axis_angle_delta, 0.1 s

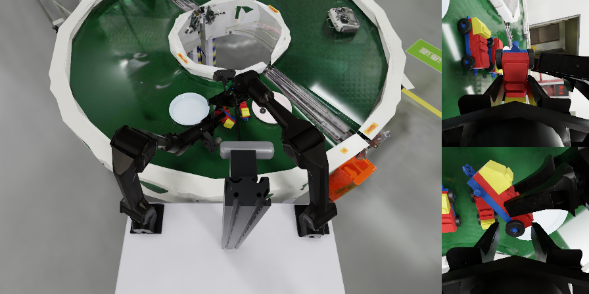R 403 35 142, 24 34 -91, -37 90 24, 42. L 379 28 107, 69 -70 -20, 0 -28 96, 31. Camera -191 30 936, 47 0 -88, 3 -100 1

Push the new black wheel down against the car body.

right position: 0.4 -1.3 3.7; rotation: 0.54 -0.84 -0.04 1.6; gripper: 4.2
left position: 0.0 0.1 -0.3; rotation: 0.30 0.95 0.09 0.2; gripper: 1.5
